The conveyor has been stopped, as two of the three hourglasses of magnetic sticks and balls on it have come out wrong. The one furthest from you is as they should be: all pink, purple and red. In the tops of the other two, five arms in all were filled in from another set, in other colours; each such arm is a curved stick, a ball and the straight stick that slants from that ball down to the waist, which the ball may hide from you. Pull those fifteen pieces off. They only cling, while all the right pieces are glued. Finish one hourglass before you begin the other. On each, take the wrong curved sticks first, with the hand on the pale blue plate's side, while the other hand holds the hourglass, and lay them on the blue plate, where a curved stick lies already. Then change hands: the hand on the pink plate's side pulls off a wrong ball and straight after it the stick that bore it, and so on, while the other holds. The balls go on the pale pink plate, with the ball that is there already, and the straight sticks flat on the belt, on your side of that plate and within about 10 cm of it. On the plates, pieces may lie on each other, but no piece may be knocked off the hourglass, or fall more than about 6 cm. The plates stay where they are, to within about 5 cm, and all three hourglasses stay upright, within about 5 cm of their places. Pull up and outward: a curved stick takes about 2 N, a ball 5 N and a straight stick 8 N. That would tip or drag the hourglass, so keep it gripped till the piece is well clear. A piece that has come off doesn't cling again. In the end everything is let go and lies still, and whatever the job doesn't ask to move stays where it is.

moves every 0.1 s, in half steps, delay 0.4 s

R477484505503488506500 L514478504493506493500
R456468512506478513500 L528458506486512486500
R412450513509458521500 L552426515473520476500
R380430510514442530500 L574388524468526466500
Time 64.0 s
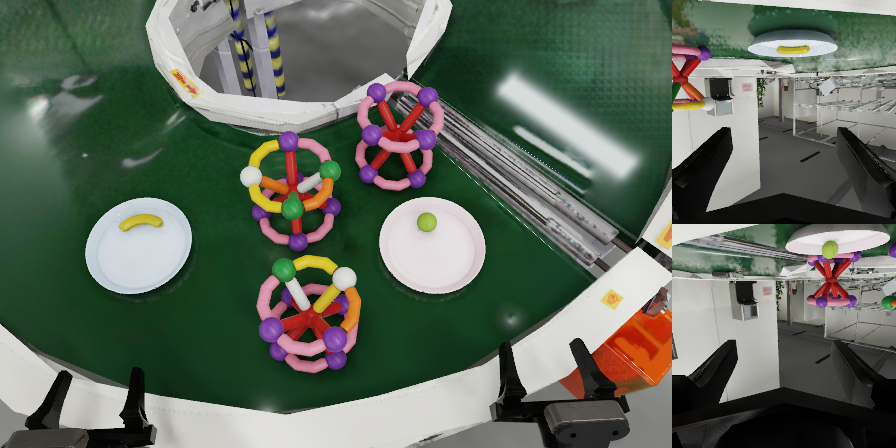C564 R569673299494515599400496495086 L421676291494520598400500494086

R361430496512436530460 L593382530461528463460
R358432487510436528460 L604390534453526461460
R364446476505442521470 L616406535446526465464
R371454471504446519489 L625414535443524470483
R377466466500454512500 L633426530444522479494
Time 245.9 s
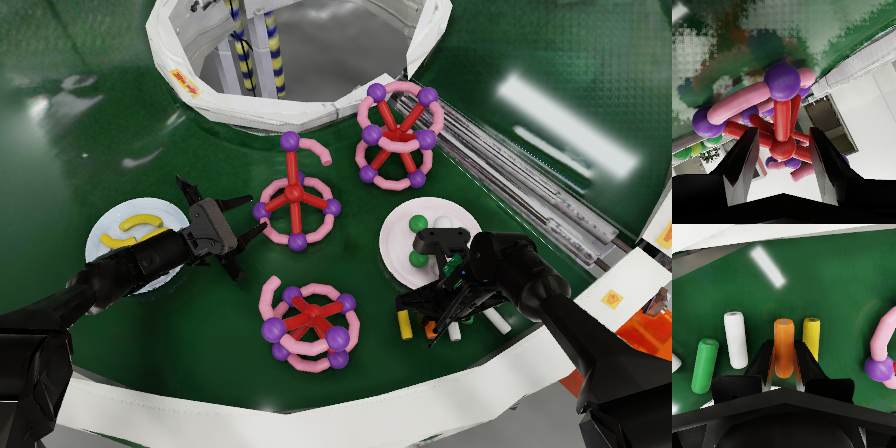C564 R537706313475597493404475490017 L468693358569534564452456576041

R504446515510502503500 L500506498
R507482493 L500506498
R510522471480498495500 L500504500
R510534467477498493500 L500504500
R510534469479498493500
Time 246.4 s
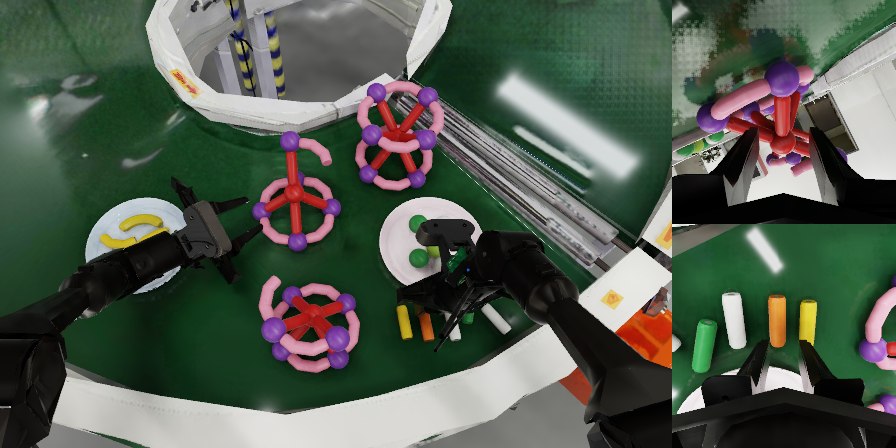C564 R536699318472596504404473488026 L467693357569534563452456576041

R510534471479498493500
R509530477482496496500
R507522481486496496500
R506512489492498497500
R503506494
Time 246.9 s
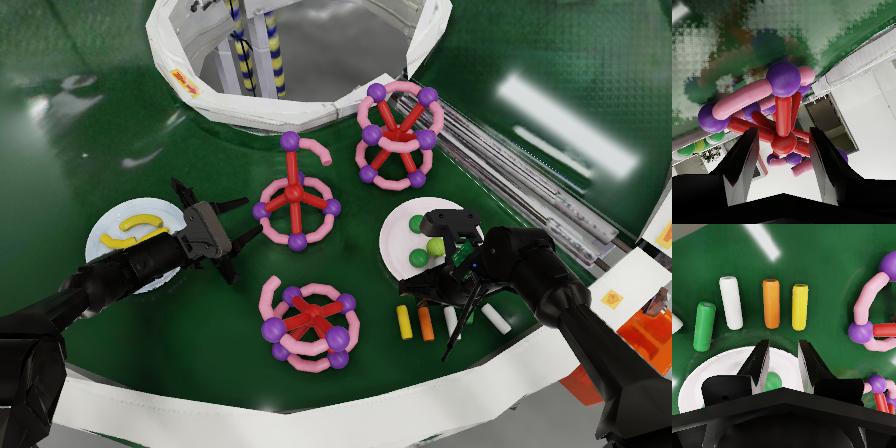C564 R536696318472596505405472488026 L467693357569534563452456576041

hold
hold
hold
hold
hold
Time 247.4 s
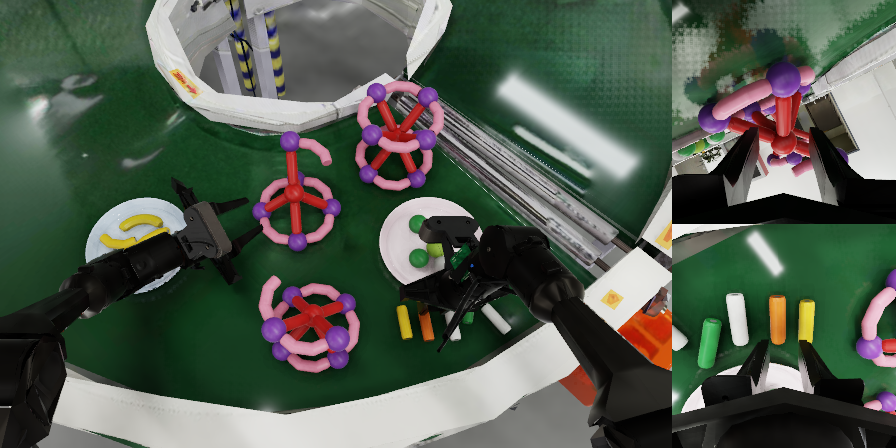C564 R537699316474596499404474489026 L467693357570534563452456576041

R514480502510502499500 L478484497500492500500
R529460506522506499500 L458468495502486502500
R558430508543512496540 L426440492506472503500
R578410508559516494540 L398416497509458505500
R590402508574520490540 L380404494509446505500
R594400506582522489527 L370402491509440505500
R593406498586522487514 L368406477508436503540
R592408494588522487500 L368412464506434501540
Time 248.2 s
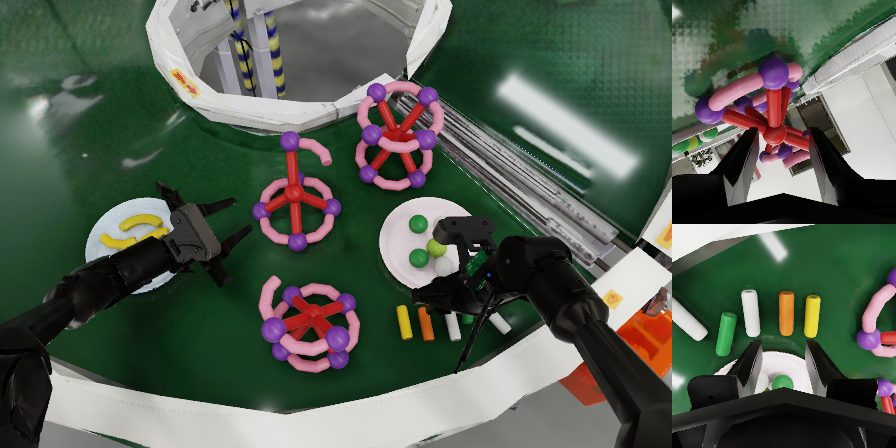C564 R543692315475596511404476489049 L461687355564534569447455571041

R582416489587520485500 L370422445503432494531
R574418488585520485500 L374432429499432490512
R564428486577518484500 L383450410496434483500
R556434485573516483500 L391466395493438479500
R541446491558512487500 L407490379490442470500
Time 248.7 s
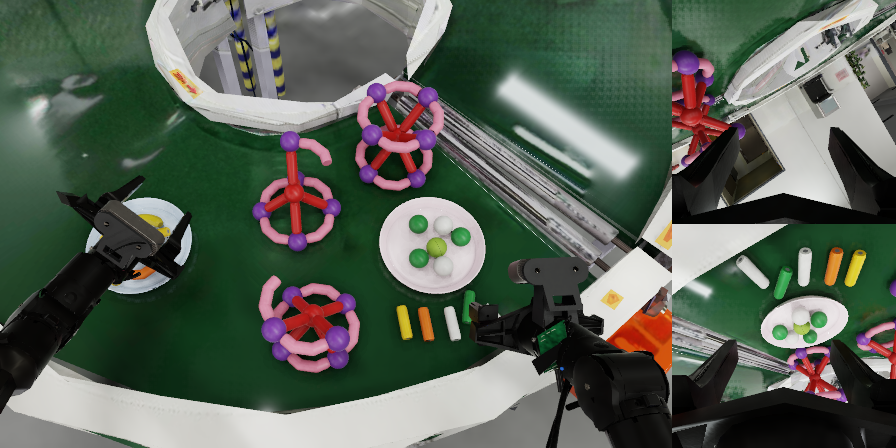C564 R561675310486579560401488493085 L435666351529527592424449540079

R531454498548510488500 L420508369488446466500
R517458510533506492500 L447536364485454458500
R510460517525502493500 L468554363484460454500
R507460523521500495500 L492568376484472452500
R507460523519500494500 L511572388486480456500
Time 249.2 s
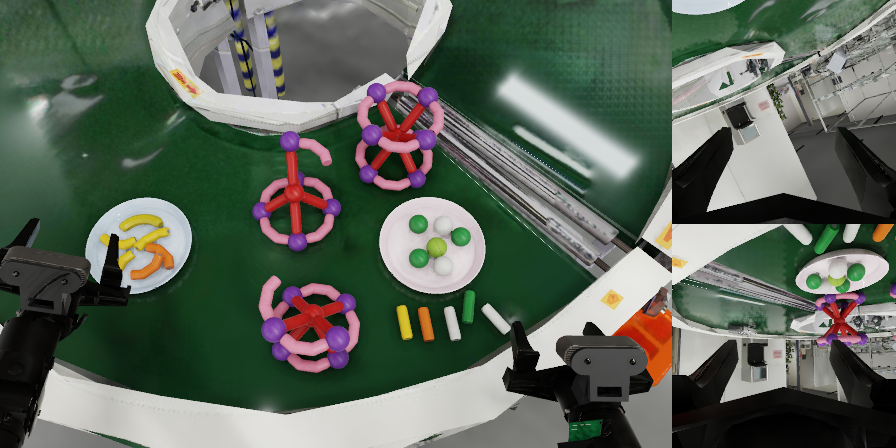C564 R572668302500550587400497501085 L412653328490525596408461500085

R507462523519500494500 L518562422490492468500
R505462523519500494500 L517548448493496479500
R503466521517500496500 L507530479493500493500
R504472519512500498500 L501522496490500501500
R502478512510500499500 L497516506489500505500
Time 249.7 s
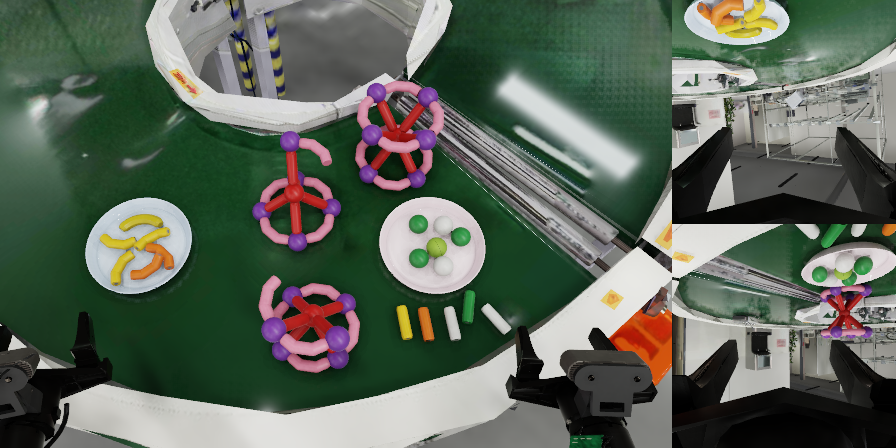C564 R573667301502545589400498503085 L409660300476533591403494477085

R501484508508500499500 L495514507489500507500
R499488504 L495514509489500507500
R500494502 L495514509489500507500
L495512507491500507500
L497506506495500505500
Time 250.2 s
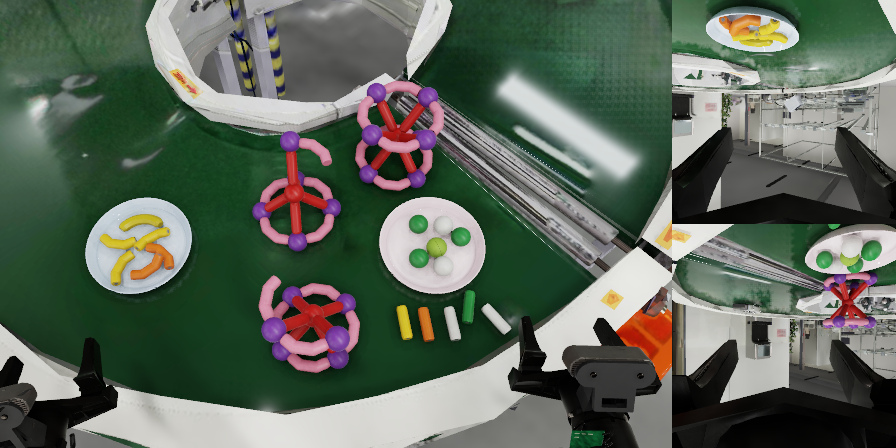C564 R573664303502539592400500503085 L411663294478534592403503476085

L497500504
hold
hold
hold
hold
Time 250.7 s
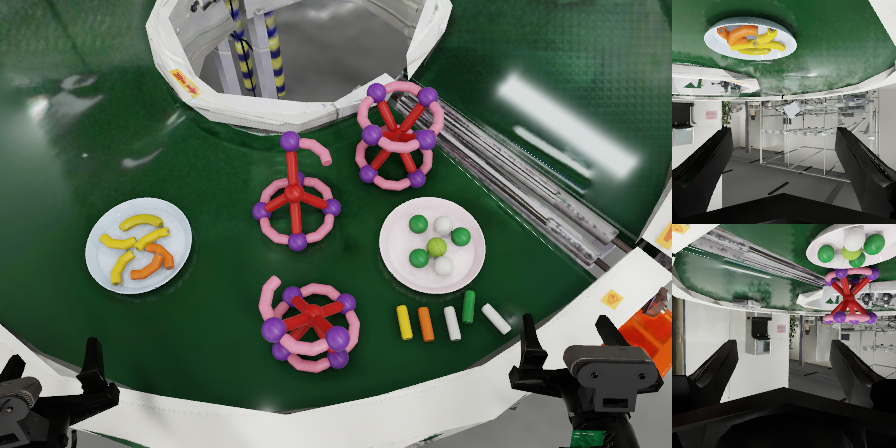C564 R573663304503538593400501503085 L410665295477537590403500476085

hold
hold
hold
hold
hold
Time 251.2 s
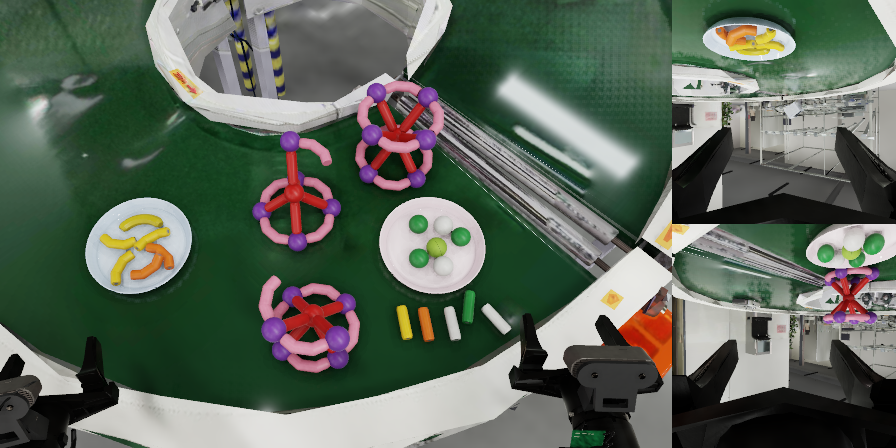C564 R573663304503538593400500503085 L410665295477537590403499476085

hold
hold
hold
hold
hold
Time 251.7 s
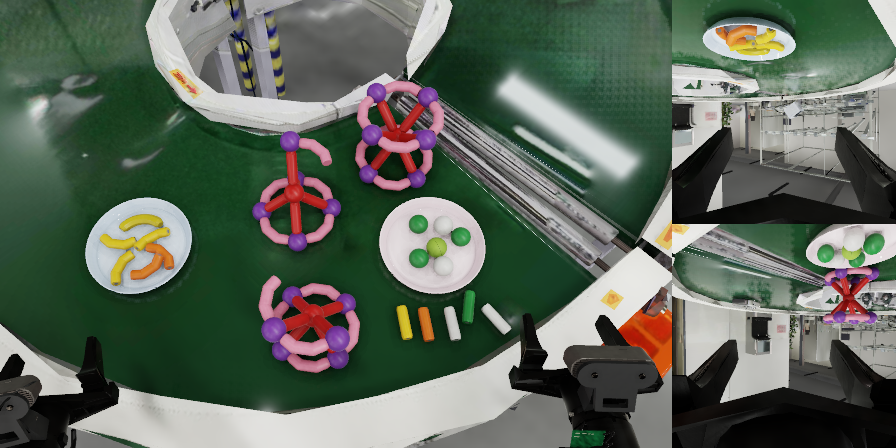C564 R573663304503538593400500503085 L410665295477537590403499476085

hold
hold
hold
hold
hold
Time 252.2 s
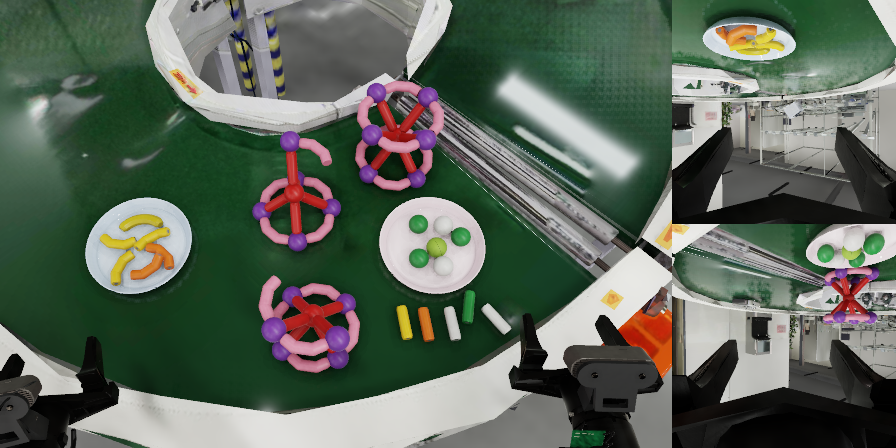C564 R573663304503538593400500503085 L410665295477537590403499476085

done
